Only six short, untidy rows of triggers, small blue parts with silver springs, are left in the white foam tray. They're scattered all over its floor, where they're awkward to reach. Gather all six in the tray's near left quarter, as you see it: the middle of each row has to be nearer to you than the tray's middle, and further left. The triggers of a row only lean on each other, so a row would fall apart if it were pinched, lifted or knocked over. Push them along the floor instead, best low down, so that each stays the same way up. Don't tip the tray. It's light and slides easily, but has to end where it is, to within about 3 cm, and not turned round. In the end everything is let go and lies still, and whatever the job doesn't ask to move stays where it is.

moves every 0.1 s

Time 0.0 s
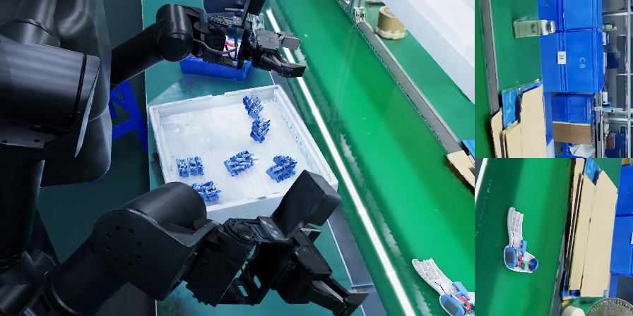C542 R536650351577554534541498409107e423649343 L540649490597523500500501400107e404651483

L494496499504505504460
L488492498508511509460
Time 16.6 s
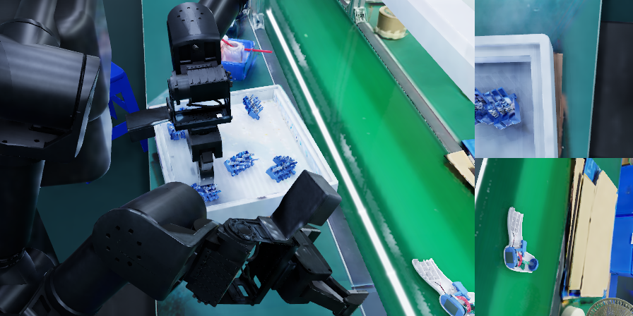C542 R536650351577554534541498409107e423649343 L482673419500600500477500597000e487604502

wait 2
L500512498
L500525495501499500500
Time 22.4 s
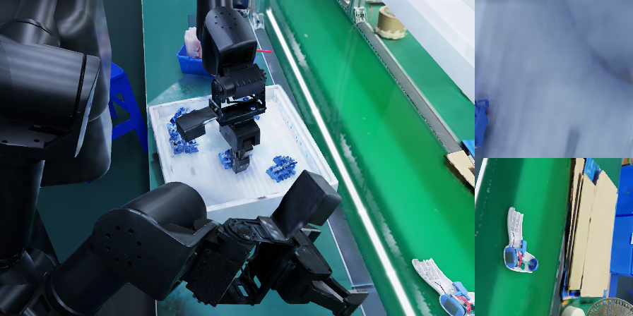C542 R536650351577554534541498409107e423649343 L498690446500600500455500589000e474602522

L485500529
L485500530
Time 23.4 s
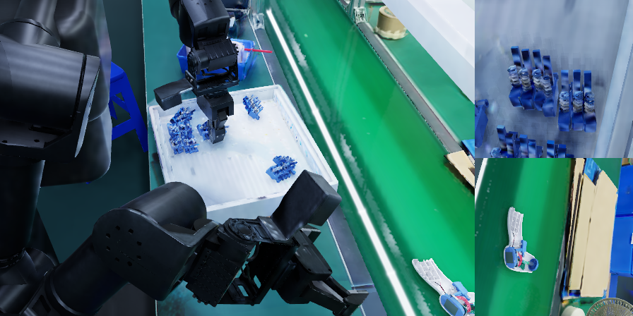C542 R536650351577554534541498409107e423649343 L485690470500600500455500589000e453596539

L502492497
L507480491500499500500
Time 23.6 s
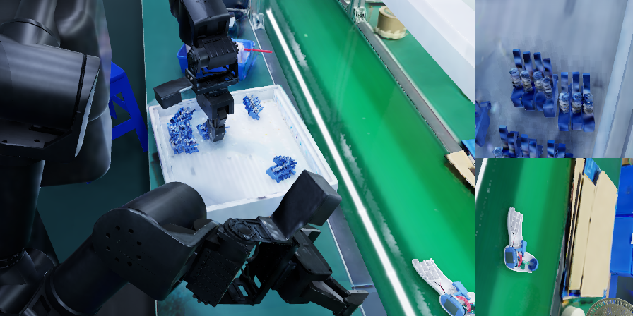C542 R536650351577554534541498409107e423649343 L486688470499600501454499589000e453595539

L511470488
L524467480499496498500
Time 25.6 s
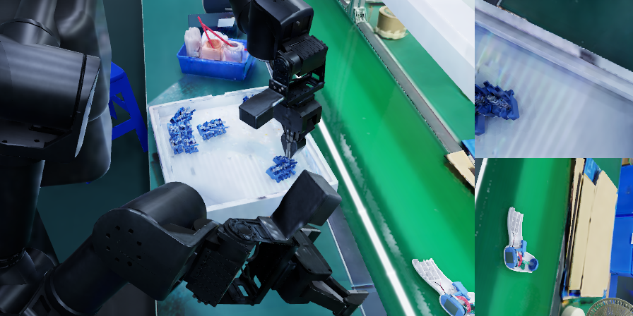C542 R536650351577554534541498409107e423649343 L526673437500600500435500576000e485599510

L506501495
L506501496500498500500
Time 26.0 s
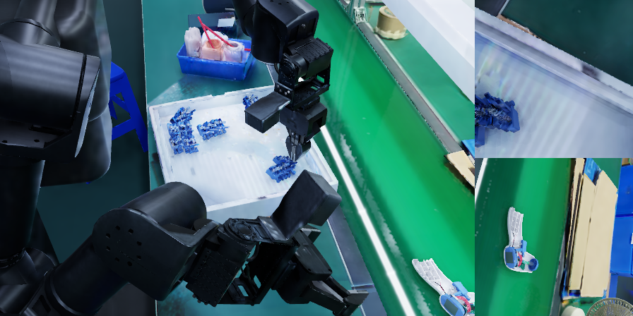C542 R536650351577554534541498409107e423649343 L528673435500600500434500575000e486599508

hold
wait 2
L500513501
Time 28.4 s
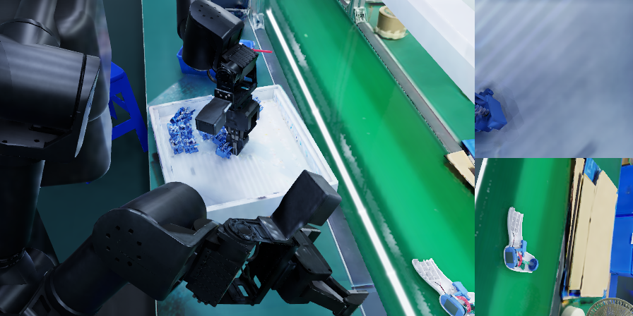C542 R536650351577554534541498409107e423649343 L497690461500600500413500550000e462608529

L486500508
L496497502
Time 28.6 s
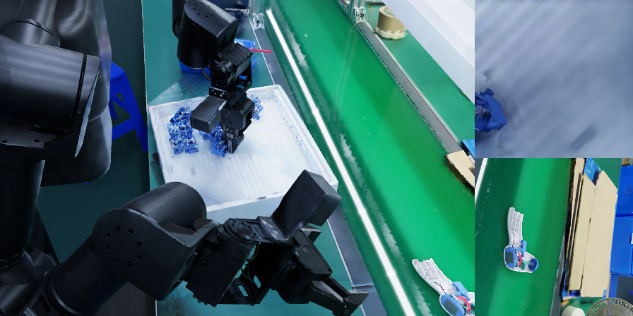C542 R536650351577554534541498409107e423649343 L495690462499600500413499550000e460608531

L503493499
L508480501500497499500
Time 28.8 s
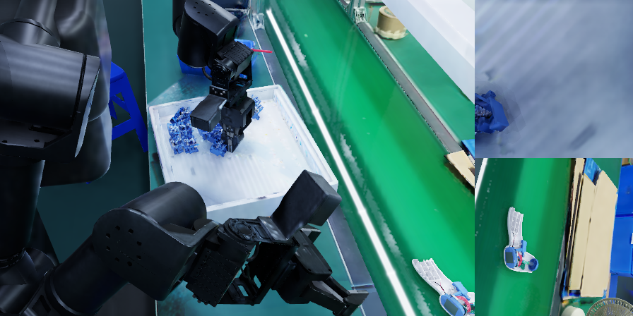C542 R536650351577554534541498409107e423649343 L495688462499600500413499549000e461607531

L511468504500495499500
L515466515500489499500
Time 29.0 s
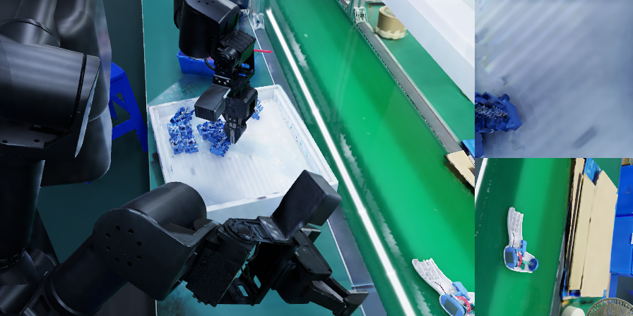C542 R536650351577554534541498409107e423649343 L497682463499600500410499545000e460605532

L519469524500484499500
L519478529500483499500
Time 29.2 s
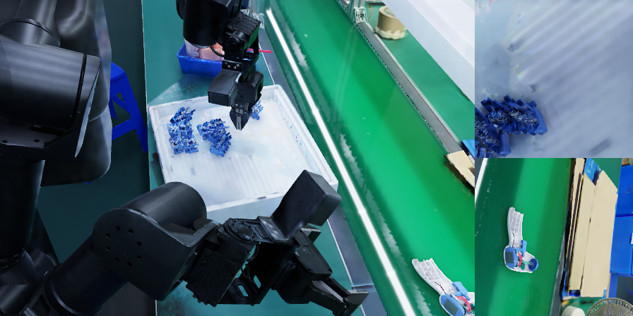C542 R536650351577554534541498409107e423649343 L501676469499600500406499534000e459602534

L519484530500484498500
L513490524500489499500
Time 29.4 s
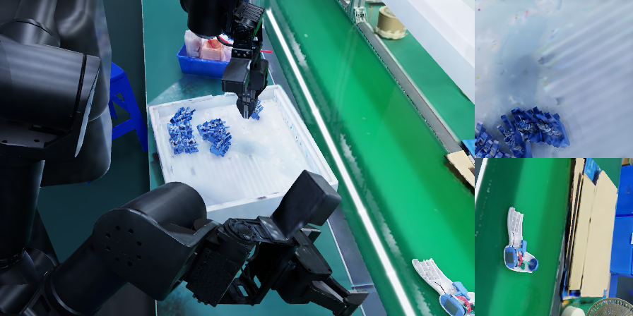C542 R536650351577554534541498409107e423649343 L503674473499600500403499525000e457601536

L513493525500489499500
L514495529500486500500
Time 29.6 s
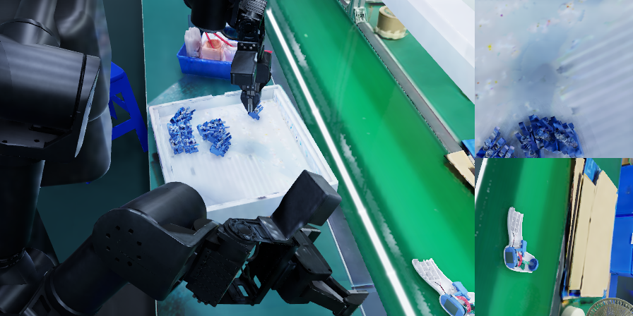C542 R536650351577554534541498409107e423649343 L506672479499600500401499516000e455600537

L512496525500488500500
L512498524500489499500
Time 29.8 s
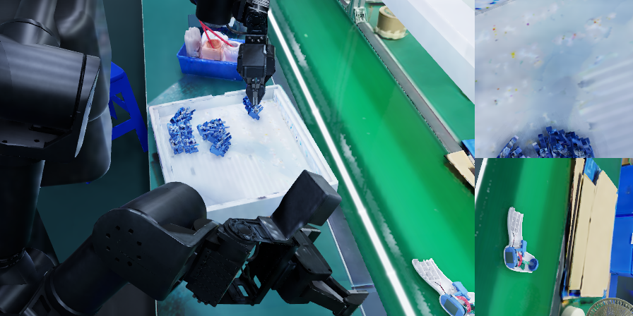C542 R536650351577554534541498409107e423649343 L508672483499600500400499509000e454599538

L513500526500488499500
L512500526501489500500
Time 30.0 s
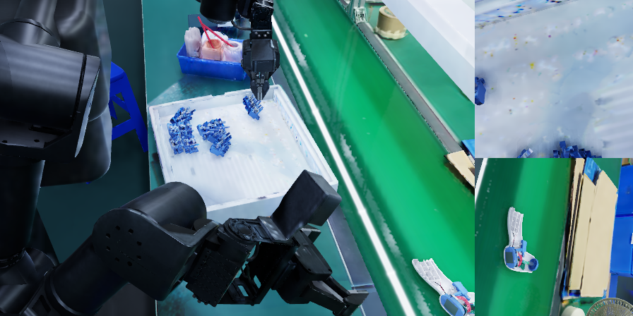C542 R536650351577554534541498409107e423649343 L512672489500600500400500499000e452598539

L507499515501494500500
L505500511500495500500
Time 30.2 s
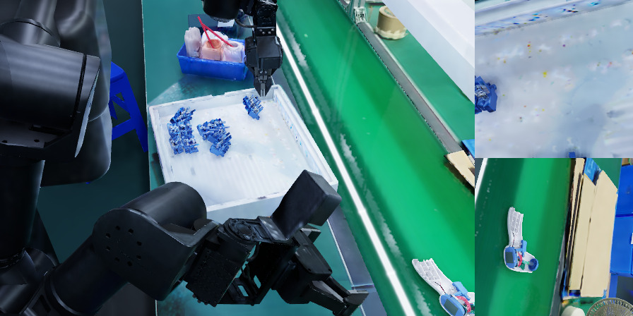C542 R536650351577554534541498409107e423649343 L513672492500600500400500495000e452598539

L506501512500494500500
L507502514500493500500
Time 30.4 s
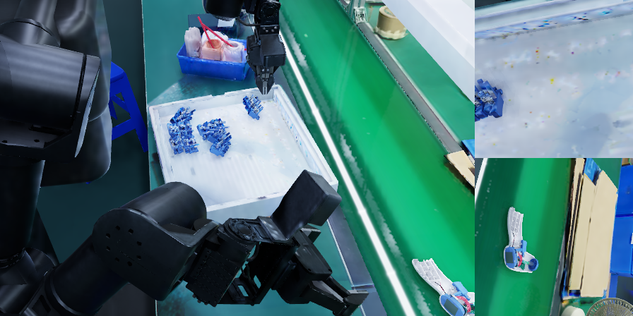C542 R536650351577554534541498409107e423649343 L514672494500600500400500492000e452598539

L505501511500495500500
L504501509500496500500
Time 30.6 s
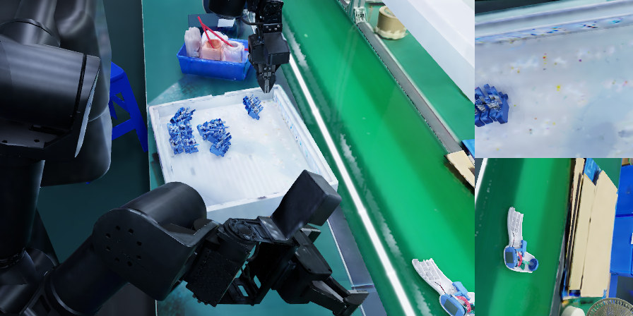C542 R536650351577554534541498409107e423649343 L515672496500600500401500488000e451598539

L503501508500496500500
L503501508500497499500
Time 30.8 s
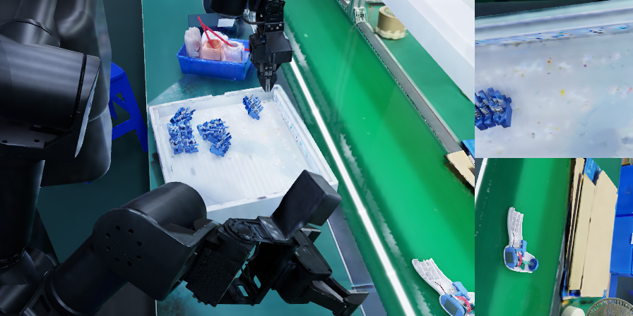C542 R536650351577554534541498409107e423649343 L516673497500600500401500485000e451598539

L504501508500497499500
L503501507500497500500
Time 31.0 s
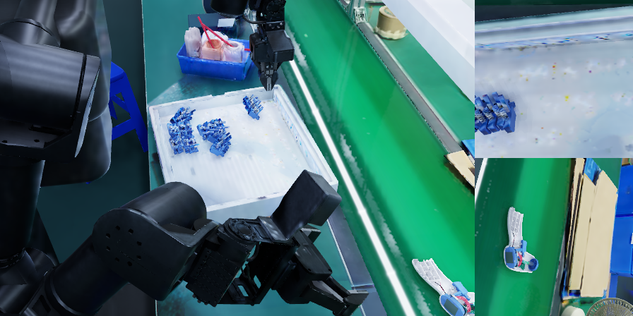C542 R536650351577554534541498409107e423649343 L516673499500600499401500483000e451598540

L502500504
hold
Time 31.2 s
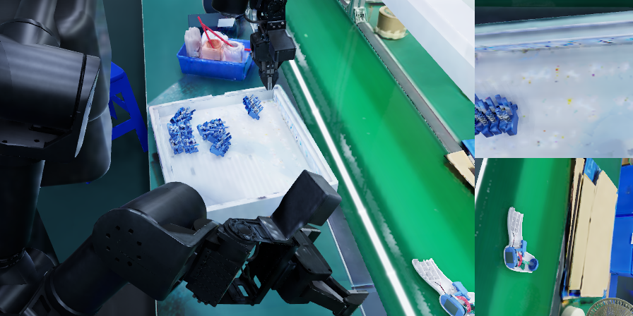C542 R536650351577554534541498409107e423649343 L517673499500600500402500482000e451598540

hold
hold
L500513500
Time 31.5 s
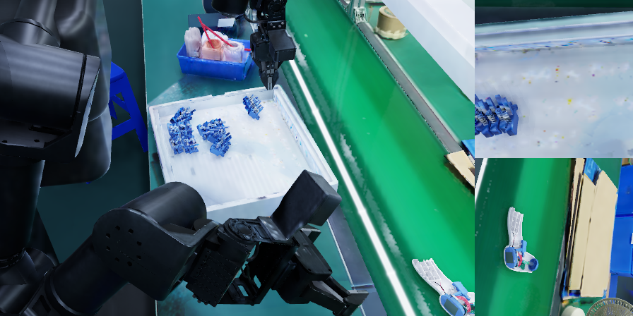C542 R536650351577554534541498409107e423649343 L517674500501600500402501482000e451599539

L500526500
L498533499
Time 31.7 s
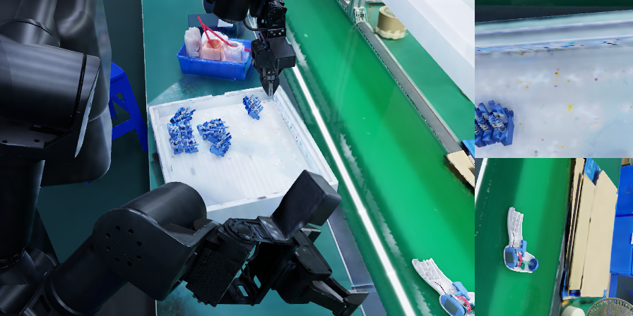C542 R536650351577554534541498409107e423649343 L518679500501600500402501482000e451601539

L497534499
L496529499
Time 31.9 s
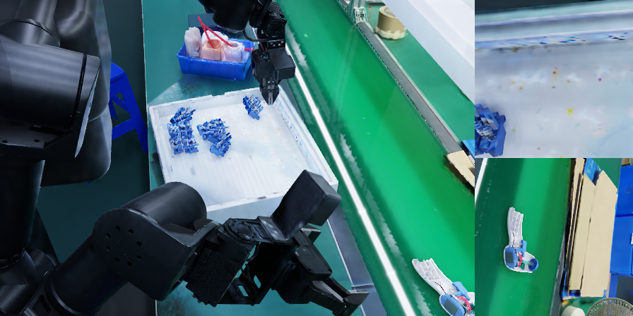C542 R536650351577554534541498409107e423649343 L517685500501600500402501482000e451603538

L495524498
L490513497
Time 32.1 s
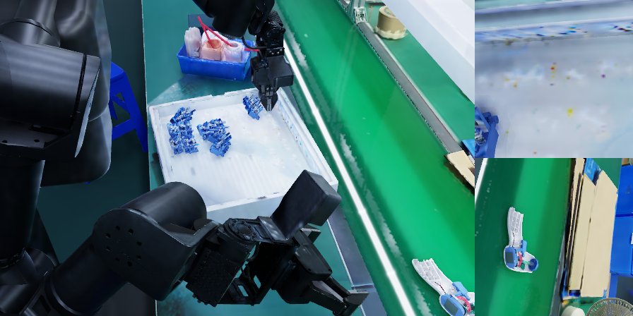C542 R536650351577554534541498409107e423649343 L516689500501600500402501482000e451605537

L485505496
L477501494
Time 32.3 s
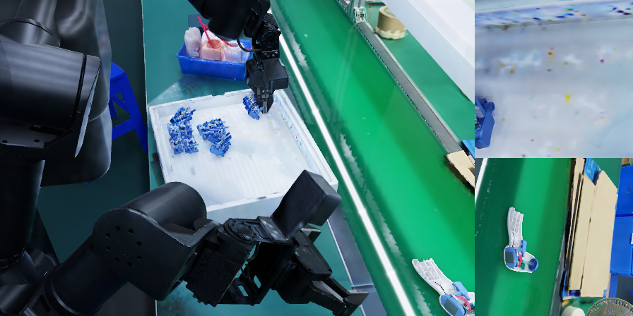C542 R536650351577554534541498409107e423649343 L513690499501600500402501482000e449605538

L471501492
L467501491
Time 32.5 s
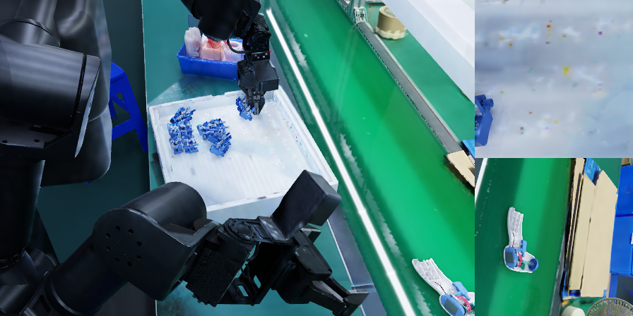C542 R536650351577554534541498409107e423649343 L508690497501600500402501482000e447605539

L466501493
L465501493
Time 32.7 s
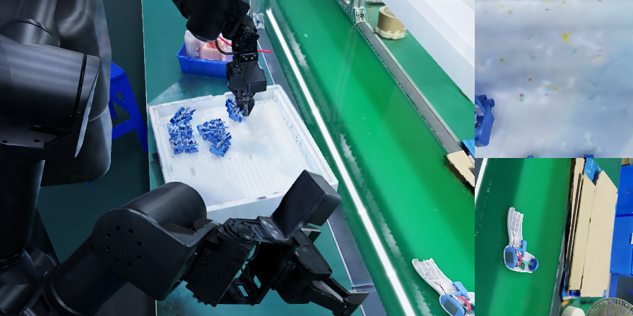C542 R536650351577554534541498409107e423649343 L501690496501600500402501482000e443605540

L465501493
L467501494
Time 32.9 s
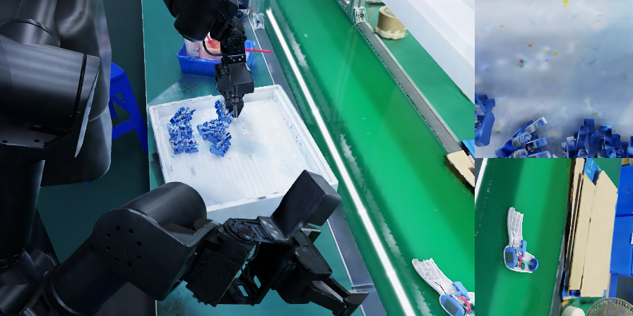C542 R536650351577554534541498409107e423649343 L495690495501600500402501482000e440604541

L470501495
L477501495
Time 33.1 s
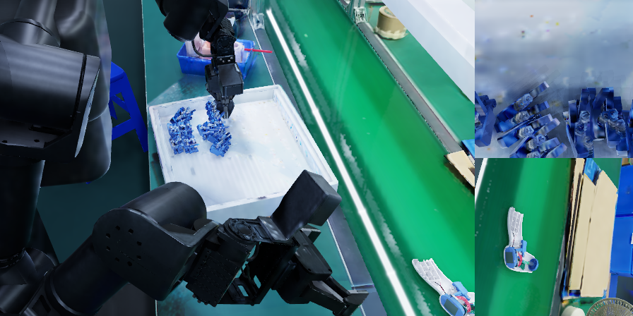C542 R536650351577554534541498409107e423649343 L489690494501600500402501482000e438604542

L483501496
L494497499
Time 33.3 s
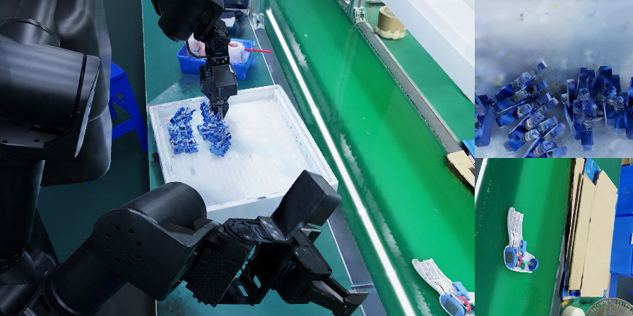C542 R536650351577554534541498409107e423649343 L487690493500600500402500482000e437604542

L502494501
L505479501
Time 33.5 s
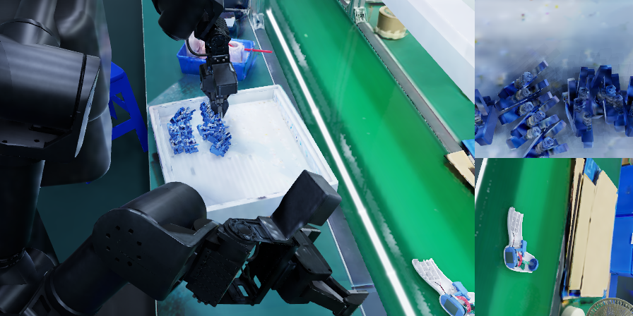C542 R536650351577554534541498409107e423649343 L487689493500600499402500482000e437603542

L504466501
L495457502
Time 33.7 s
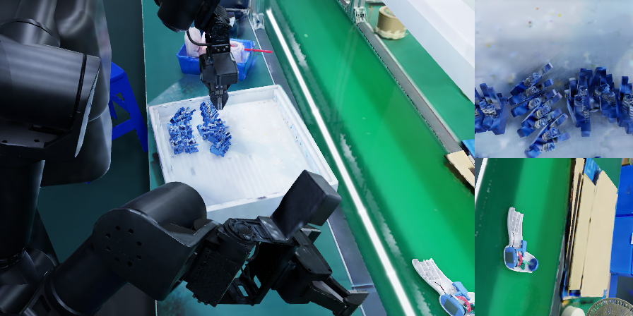C542 R536650351577554534541498409107e423649343 L486681494499600499402499482000e436599544

L485454503
L473458504
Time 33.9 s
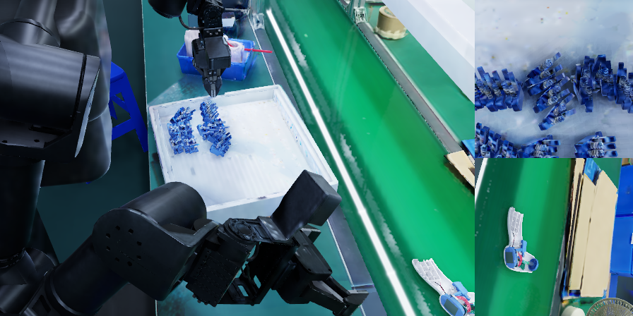C542 R536650351577554534541498409107e423649343 L482672494499600499402499482000e432594546

L467463504
L478479502e481488504
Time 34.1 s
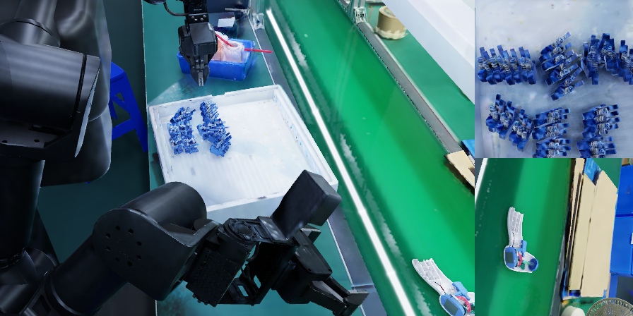C542 R536650351577554534541498409107e423649343 L476665495500600500402500482000e427590547

L494493500
L497501499
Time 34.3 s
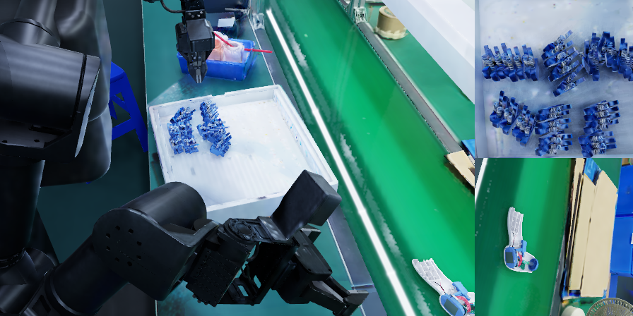C542 R536650351577554534541498409107e423649343 L475664495500600500402500482000e426590547

hold
hold
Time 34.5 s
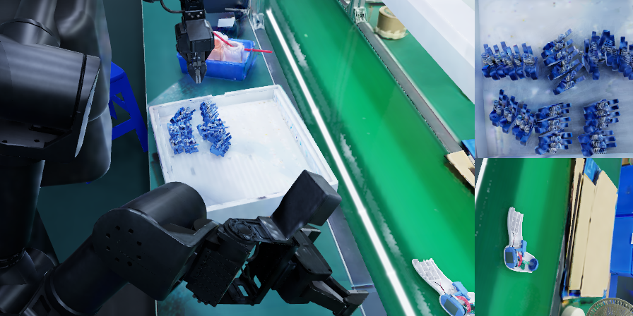C542 R536650351577554534541498409107e423649343 L475664495500600500402500482000e426590547

hold
L500492500501500500540
L500485500501500500540
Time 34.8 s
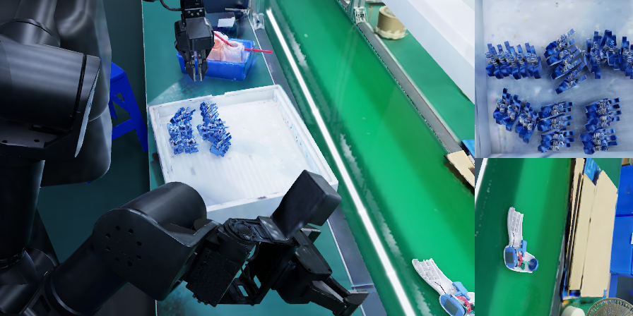C542 R536650351577554534541498409107e423649343 L475662495500600500402500482018e426589547

L501480499500501500540
L502476500500500500540
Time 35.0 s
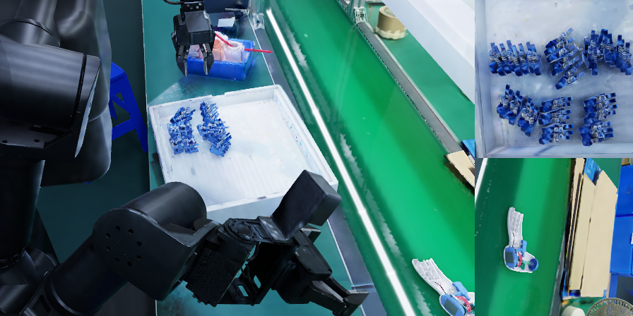C542 R536650351577554534541498409107e423649343 L474658495498600500402498482047e426588548

L503477500500500499540
L503480500500500498540
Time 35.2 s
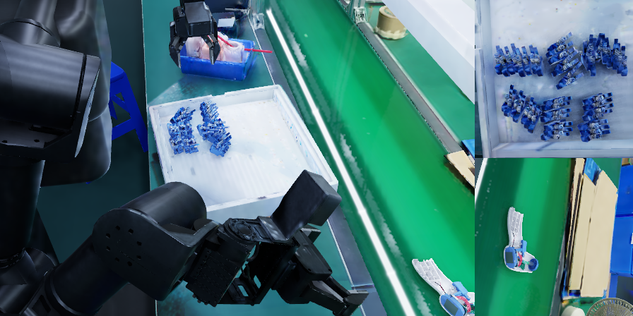C542 R536650351577554534541498409107e423649343 L475655495499600500402499482069e426587548

L502484501500500499538
L502488501500500499524
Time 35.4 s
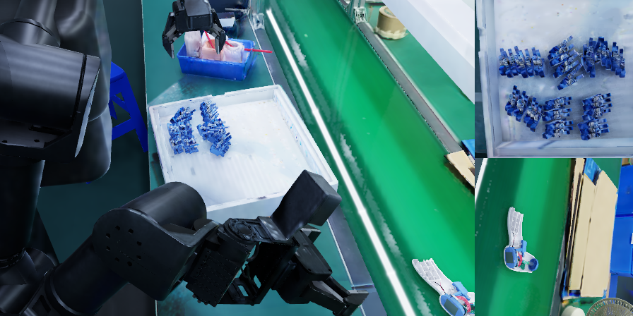C542 R536650351577554534541498409107e423649343 L475651495499600500402499482094e425586548

L502494500500500499512
L501498500
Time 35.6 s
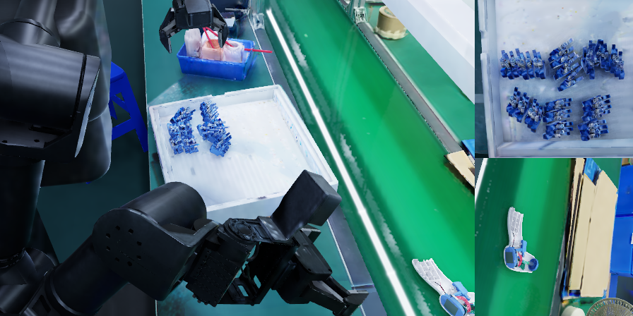C542 R536650351577554534541498409107e423649343 L475650495500600500402500482107e425585548

hold
hold
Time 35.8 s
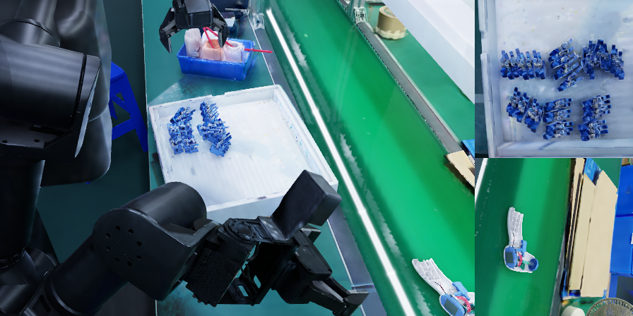C542 R536650351577554534541498409107e423649343 L475650495500600500402500482107e425585548

hold
hold
